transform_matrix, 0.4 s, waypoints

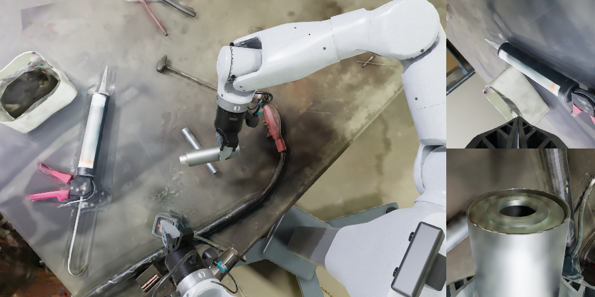R 428 -55 134, -14 65 -75, -51 60 62, 40. L 453 162 241, 77 -37 -51, -11 71 -69, 0. Camera 340 89 1055, 9 -17 -98, -87 -49 0
right matrix: -0.846 -0.514 -0.142 0.428 -0.471 0.596 0.650 -0.055 -0.250 0.617 -0.747 0.134; gripper: 0.040
left matrix: -0.622 -0.112 0.775 0.453 -0.594 0.711 -0.375 0.162 -0.509 -0.694 -0.509 0.241; gripper: 0.000

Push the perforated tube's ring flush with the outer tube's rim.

right matrix: -0.589 -0.740 -0.326 0.325 -0.765 0.381 0.519 -0.101 -0.260 0.555 -0.790 0.108; gripper: 0.000
left matrix: -0.604 -0.121 0.787 0.454 -0.619 0.694 -0.368 0.204 -0.502 -0.709 -0.495 0.252
